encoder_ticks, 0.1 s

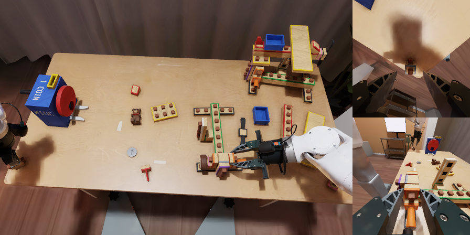R joints -18 -24 -21 -76 56 -31 63, 354 -209 104, -5 87 -49, 100 8 3, 30. L joints 51 -15 -34 -80 12 44 -79, 324 527 65, -16 20 -97, -77 -64 0, 59. Camera 105 -46 829, 47 3 -88, 7 -100 0
1848,1778,1810,1179,2688,1696,2764,30,2630,1882,1663,1137,2185,2554,1145,59

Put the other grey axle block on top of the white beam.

1848,1778,1810,1179,2688,1696,2764,0,2627,1884,1669,1135,2180,2554,1146,60
